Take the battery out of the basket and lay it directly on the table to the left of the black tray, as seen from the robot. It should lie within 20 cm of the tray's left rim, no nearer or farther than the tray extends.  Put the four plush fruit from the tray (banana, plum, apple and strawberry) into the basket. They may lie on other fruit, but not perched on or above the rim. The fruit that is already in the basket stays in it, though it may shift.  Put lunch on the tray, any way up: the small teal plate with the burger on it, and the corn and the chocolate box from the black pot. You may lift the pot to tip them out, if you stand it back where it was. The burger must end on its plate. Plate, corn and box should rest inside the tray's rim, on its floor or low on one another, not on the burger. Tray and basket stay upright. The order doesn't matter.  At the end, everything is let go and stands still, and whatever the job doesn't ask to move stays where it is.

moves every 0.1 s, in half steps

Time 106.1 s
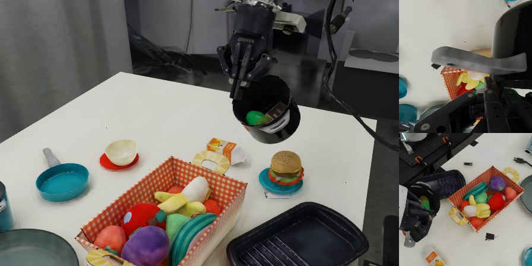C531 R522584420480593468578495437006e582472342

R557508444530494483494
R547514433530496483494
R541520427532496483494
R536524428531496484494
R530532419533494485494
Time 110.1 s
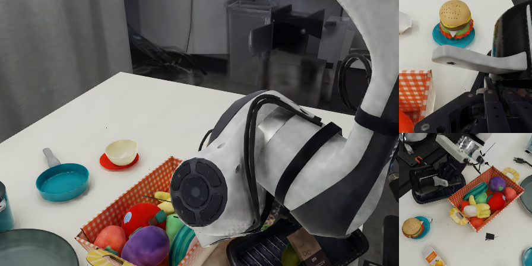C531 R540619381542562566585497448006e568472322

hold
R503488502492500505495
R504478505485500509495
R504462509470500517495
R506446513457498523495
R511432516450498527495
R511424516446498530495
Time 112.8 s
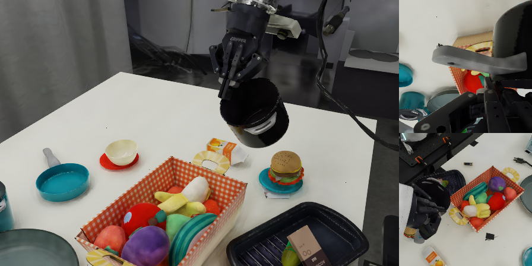C531 R513582417469587461573495432006e580474344

R411488559479504529495
R414490557482504529495
R410492557482504529495
R407492555482506529495
R410492552483506527495
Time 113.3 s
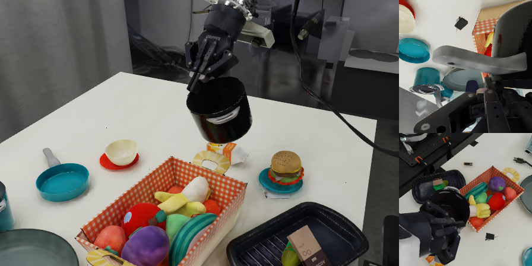C531 R497580422456575451572497431006e575485355

R406492552484508525495
R404492551484510525495
R398492549482512524495
R425494545488510519495
R424498542489510517495
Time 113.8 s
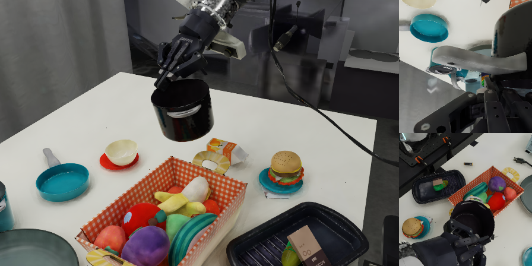C531 R481580426446564446569498428006e571497363

R419502539489510517495
R407502536487512520495
R427502534490510515495
R430518529491510514495
R432532526493512515495
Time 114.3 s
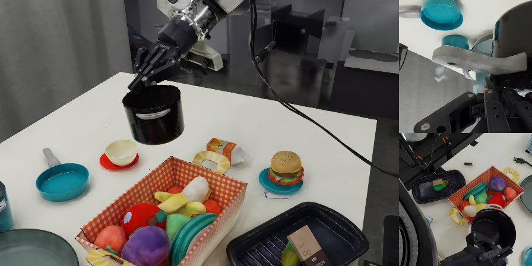C531 R467583427440556444567498426006e568508367

R430538525494512513495
R431554523497514512495
R434568522498514511495
R446558523499512509495
R463564524502510508495
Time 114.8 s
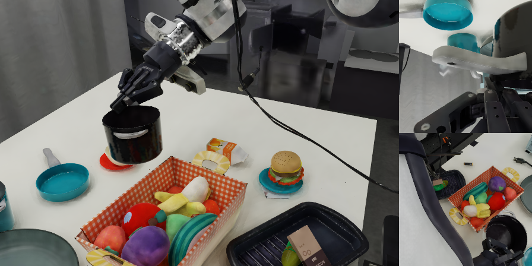C531 R458593425435551443565497424006e565518370

R477570528504510505495
R489576529506510506495
R497576527506508506495
R496556526507506507495
R498548525507506507495
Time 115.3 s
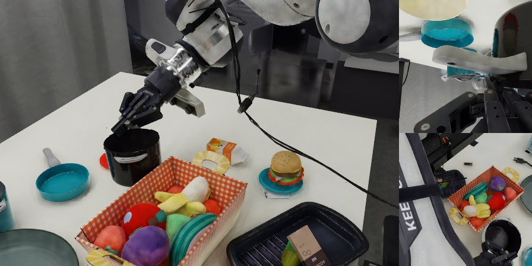C531 R458607424435550443564495423006e563526371

R498540525509506508495
R498534525509506508495
R499532523509506508495
R501528524509506508495
R501524524507506507495
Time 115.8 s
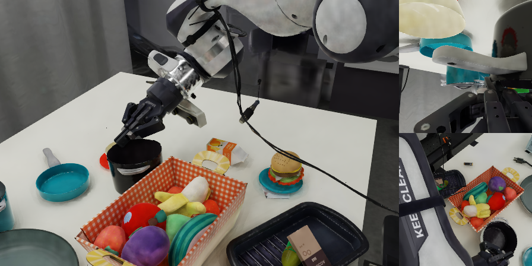C531 R458613423435551443564495423006e563529371

R499518523507506507495
R501516524507506507495
R502516523509506508495
R505518522509506508495
R505518522507506507495
